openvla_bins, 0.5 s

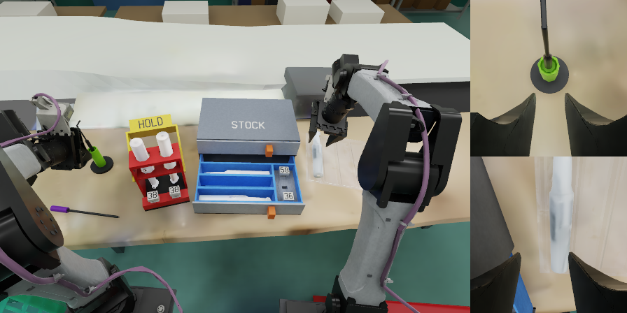R 254 -51 740, -3 34 94, 98 21 -5, 50. L -415 -6 665, 2 -29 96, 100 5 0, 31. Camera 628, 2 -64 -77

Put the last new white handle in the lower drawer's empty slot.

130 137 140 124 129 124 151 128 128 128 128 128 128 93
